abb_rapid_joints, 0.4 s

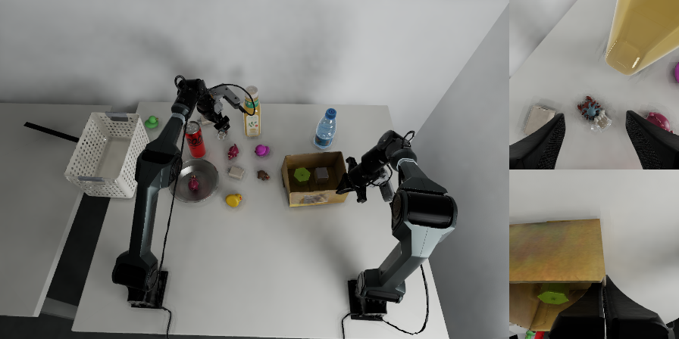R joints -8 101 -65 28 67 63, 287 -244 92, -7 42 -90, -99 -12 3, 3. L joints -10 144 -139 -15 70 41, 553 155 84, 29 -28 -92, -75 -66 -4, 70. Camera -167 -8 939, 52 3 -85, 5 -100 -1
T_ROB_R: MoveAbsJ [-8.2,101.1,-64.6,27.6,67.5,63.4], vmax, fine, tool0;
T_ROB_R: g_MoveTo 3.5;
T_ROB_L: MoveAbsJ [-10.5,144.1,-138.6,-14.8,69.6,40.9], vmax, fine, tool0;
T_ROB_L: g_MoveTo 69.6;

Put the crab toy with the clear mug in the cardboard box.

T_ROB_R: MoveAbsJ [-8.2,101.1,-64.6,27.7,68.2,63.4], vmax, fine, tool0;
T_ROB_R: g_MoveTo 0.0;
T_ROB_L: MoveAbsJ [-10.0,147.8,-140.3,-16.9,68.3,38.7], vmax, fine, tool0;
T_ROB_L: g_MoveTo 69.5;
